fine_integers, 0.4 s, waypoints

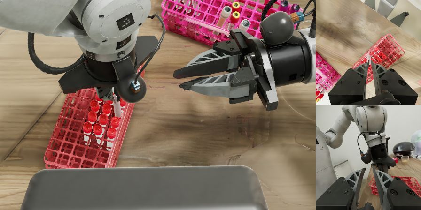R 339 -52 242, -22 98 1, 93 21 -29, 26. L 369 46 133, 0 0 -100, -49 87 0, 9. Camera 6 -4 842, 44 -2 -90, -1 -100 1
33911,-5246,24191,-11905,-11043,-8195,2562,36899,4627,13331,8014,-30349,45,947

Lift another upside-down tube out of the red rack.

33904,-5242,24184,-11921,-11038,-8198,2562,36745,4777,18825,9762,-29788,667,0
